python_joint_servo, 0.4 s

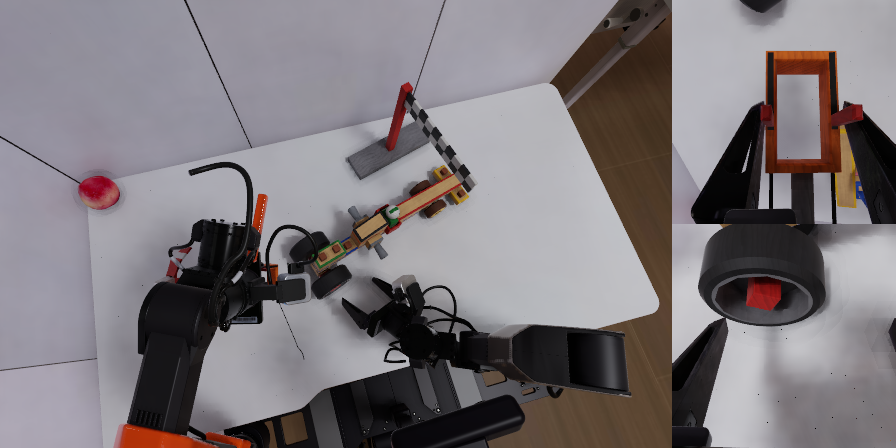R joints 67 112 -29 -60 -31 46, 238 18 52, 76 52 -40, 28 -81 -52, 93. L joints -26 103 -113 80 -2 78, 288 192 196, 22 -16 -96, -95 20 -25, 45. Camera 177 86 823, 27 -7 -96, -26 -97 0
right.servo_j([1.178, 1.960, -0.499, -1.039, -0.548, 0.808])
right.gripper.move(0.093)
left.servo_j([-0.451, 1.796, -1.965, 1.395, -0.029, 1.356])
left.gripper.move(0.045)

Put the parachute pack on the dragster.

left.servo_j([-0.496, 1.852, -2.077, 1.396, -0.187, 1.090])
left.gripper.move(0.029)
